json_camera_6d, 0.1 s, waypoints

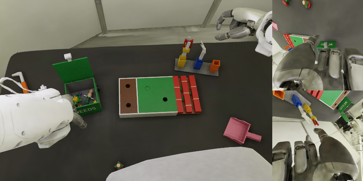R 283 -199 703, -46 24 85, -29 87 -41, 28, tips -49 -72 197, -46 -107 197, -28 -73 100, -8 -77 94, 10 -85 84. L -182 102 649, 19 65 73, -65 -47 59, 26, tips -49 75 194, -47 109 192, -28 77 99, -7 79 94, 11 86 83. Camera 766, 0 -45 -89
{"right": {"position": [0.283, -0.199, 0.703], "rotation": [0.837, 0.435, 0.332, -0.290, 0.867, -0.405], "gripper": 0.028, "thumb": [-0.049, -0.072, 0.197], "index": [-0.046, -0.107, 0.197], "middle": [-0.028, -0.073, 0.100], "ring": [-0.008, -0.077, 0.094], "little": [0.010, -0.085, 0.084]}, "left": {"position": [-0.182, 0.102, 0.649], "rotation": [-0.733, 0.592, -0.335, -0.653, -0.474, 0.590], "gripper": 0.026, "thumb": [-0.049, 0.075, 0.194], "index": [-0.047, 0.109, 0.192], "middle": [-0.028, 0.077, 0.099], "ring": [-0.007, 0.079, 0.094], "little": [0.011, 0.086, 0.083]}}

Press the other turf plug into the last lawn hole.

{"right": {"position": [0.283, -0.200, 0.703], "rotation": [0.836, 0.437, 0.333, -0.291, 0.866, -0.406], "gripper": 0.030, "thumb": [-0.049, -0.073, 0.197], "index": [-0.045, -0.105, 0.196], "middle": [-0.028, -0.073, 0.100], "ring": [-0.008, -0.077, 0.094], "little": [0.010, -0.085, 0.084]}, "left": {"position": [-0.182, 0.101, 0.649], "rotation": [-0.734, 0.592, -0.333, -0.652, -0.476, 0.590], "gripper": 0.028, "thumb": [-0.049, 0.075, 0.194], "index": [-0.047, 0.108, 0.191], "middle": [-0.028, 0.077, 0.099], "ring": [-0.007, 0.079, 0.094], "little": [0.011, 0.086, 0.083]}}
